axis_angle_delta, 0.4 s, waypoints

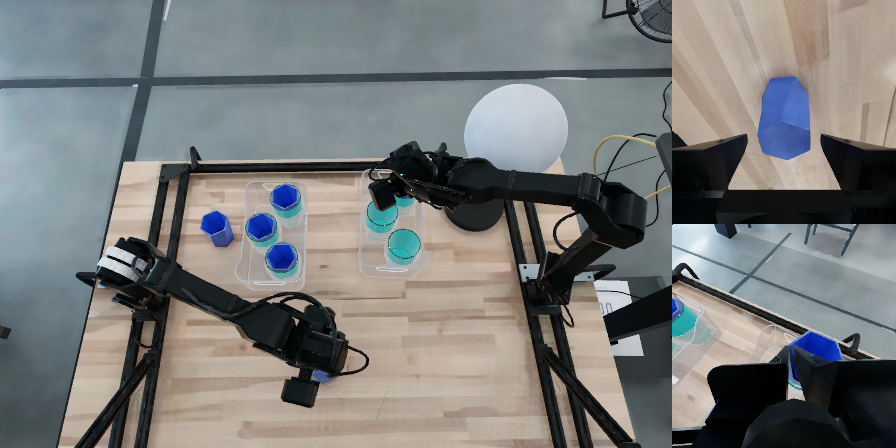R 236 -120 185, 64 31 -71, 46 -88 4, 4. L -156 57 94, -8 -30 -95, 97 -24 0, 76. Camera -285 20 1018, 43 0 -90, -1 -100 -1

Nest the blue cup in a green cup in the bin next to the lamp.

right position: 0.0 0.0 -4.5; rotation: -0.51 -0.03 0.86 0.4; gripper: 0.0
left position: -0.1 -0.3 -2.0; rotation: 0.66 0.75 -0.08 0.1; gripper: 6.4
